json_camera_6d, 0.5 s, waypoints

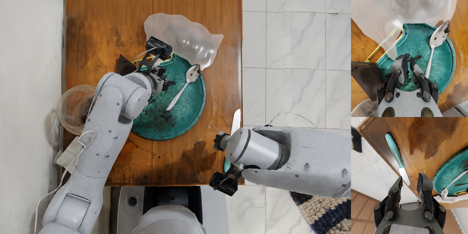R 155 83 673, 0 6 100, -91 -42 2, 39. L -40 -129 720, 32 -33 89, 87 48 -14, 0. Camera 753, 0 -5 -100
{"right": {"position": [0.155, 0.083, 0.673], "rotation": [-0.420, 0.906, -0.051, -0.908, -0.419, 0.022], "gripper": 0.039}, "left": {"position": [-0.040, -0.129, 0.720], "rotation": [0.381, -0.812, -0.442, 0.867, 0.480, -0.135], "gripper": 0.000}}

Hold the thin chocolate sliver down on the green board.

{"right": {"position": [0.183, 0.105, 0.681], "rotation": [-0.181, 0.982, -0.050, -0.983, -0.181, 0.010], "gripper": 0.040}, "left": {"position": [-0.043, -0.130, 0.721], "rotation": [0.387, -0.810, -0.440, 0.867, 0.483, -0.126], "gripper": 0.000}}
